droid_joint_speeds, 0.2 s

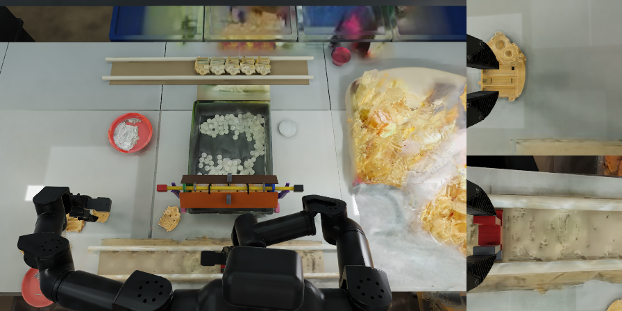R joints -54 -11 102 -110 -83 67 -39, 132 88 51, 0 26 -97, 100 0 0, 48. L joints -57 73 -98 -53 1 -21 -44, 321 618 49, 1 -1 -100, -100 3 -1, 28. Camera 74 59 1389, 35 0 -94, 0 -100 0

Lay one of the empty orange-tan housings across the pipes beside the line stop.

[0.00, 0.00, 0.00, 0.00, 0.00, 0.00, 0.00, 0.97, 0.03, -0.03, -0.01, 0.03, 0.00, 0.00, 0.04, 0.74]
